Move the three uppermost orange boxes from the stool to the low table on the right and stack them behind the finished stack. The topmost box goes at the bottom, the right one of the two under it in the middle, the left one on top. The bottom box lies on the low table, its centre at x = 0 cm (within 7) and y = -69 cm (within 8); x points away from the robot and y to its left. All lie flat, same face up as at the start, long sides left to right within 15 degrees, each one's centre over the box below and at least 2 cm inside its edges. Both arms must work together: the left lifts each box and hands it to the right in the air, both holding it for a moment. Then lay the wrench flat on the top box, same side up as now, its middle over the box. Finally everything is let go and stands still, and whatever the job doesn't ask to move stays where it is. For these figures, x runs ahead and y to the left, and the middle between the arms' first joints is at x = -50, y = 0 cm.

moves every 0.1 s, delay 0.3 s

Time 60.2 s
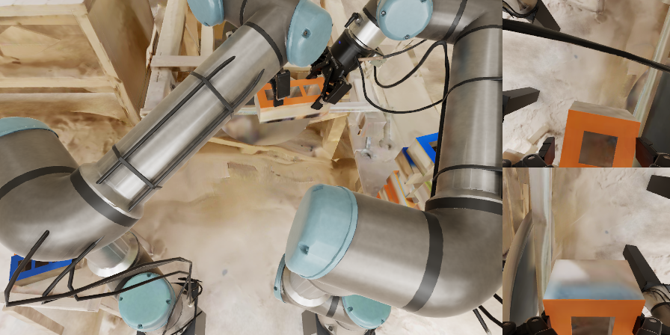C558 R540635386451587491515499401078 L513628381506600495463507593087

R612493521501507493490 L493512489490451490500
R614500523501508493490 L493512489490451490500
R614506525501509493490 L493513490490451489500
R615512527501510494490 L493513490491450489500
R615516529500510494490 L493513490491450489500
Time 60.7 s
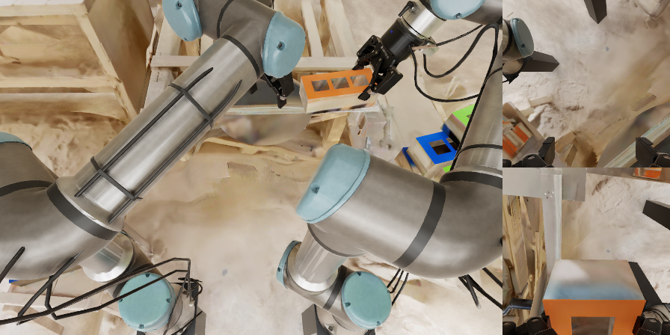C558 R573632392457590495509499400078 L511631377521597492422521559087

R615519528500511495490 L493513490490450490500
R615521527500511495490 L493513490490451490500
R615523521500510497490 L493513490490451490500
R614525515500509500490 L493513490490451489500
R614528504501508503490 L493513490490451489500
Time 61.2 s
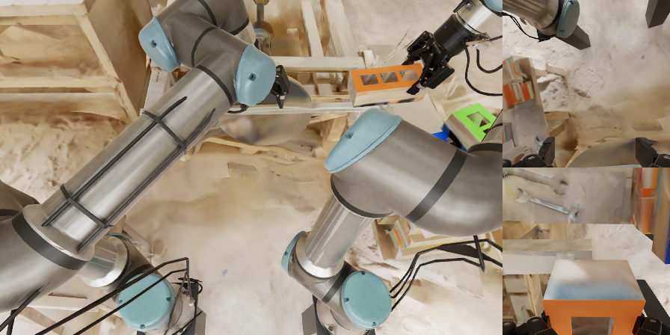C558 R608636400462593500499499400078 L509634374534594497407535511087

R613530496501507506490 L493513490490451489500
R612532488501506509490 L493513490490451489500
R612533484501506511490 L493513490491451490500
R607537480501505511490 L496515492490452489500
R603541478501505511490 L499517493490453489500
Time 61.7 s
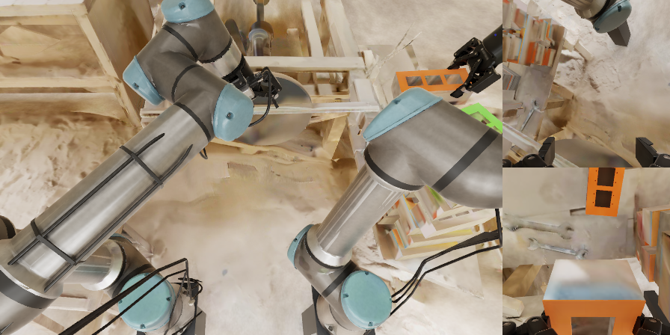C558 R642643403461592504490500401078 L507638371543590508419543461087

R588551475501504509490 L509525498490458488500
R574561473501503507490 L517532502490462486500
R555573473501502505490 L529541508490468485500
R540581474501501503490 L537548512490472484500
R525584479 L544553515490475483500
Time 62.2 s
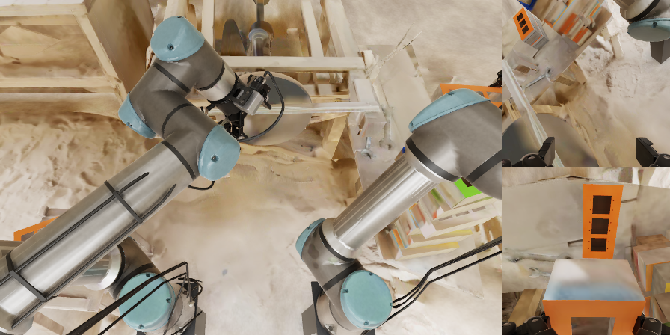C558 R671655396451587507485500401078 L507643370546586521452544424087

R516584483 L548557517490477482500
R508572489 L550558518490478482500
R504560493 L551559518490479481500
R502543496 L550558517490480482500
R501529497 L548556516490481483500
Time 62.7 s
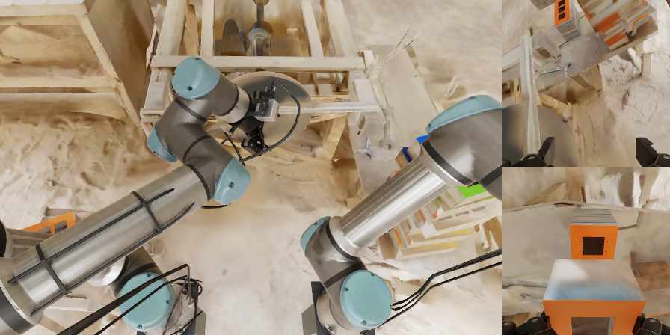C558 R681679390449586509484501401078 L519658374554580527483542411087

R500517498 L540547513492484486500
R500510498 L533540511493487488500
R500506499 L523528507495491492500
R500504499 L515519505497494495500
R500503499 L508512502498496497500
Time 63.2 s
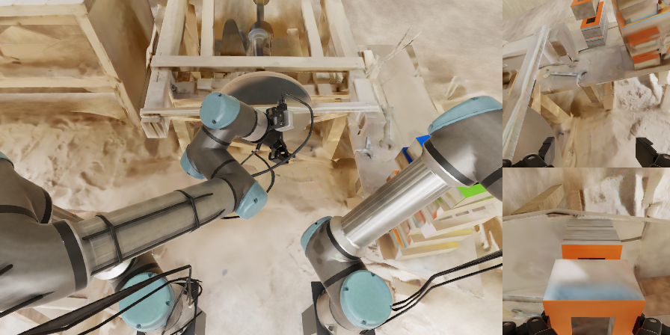C558 R682688389449586509484501401078 L534673379562572531508533406087

R500503499 L504507501
R500503499 L502505500
R500503499 L501503500
R500502499 L500503500
L500502499
